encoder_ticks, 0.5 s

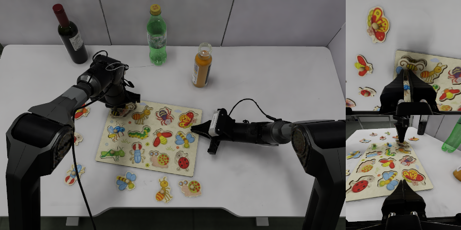R joints 8 130 -53 -78 -54 20, 360 -77 17, 23 85 -46, 96 -26 0, 0. L joints -21 129 -98 3 62 -20, 425 168 32, 2 4 -100, -1 -100 -4, 11. Camera 9 -3 847, 44 0 -90, 1 -100 1
2136,3523,1449,1162,1429,2276,0,1804,3513,937,2088,2751,1821,11

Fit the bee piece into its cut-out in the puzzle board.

2134,3526,1453,1162,1444,2275,0,1801,3536,918,2085,2756,1819,0
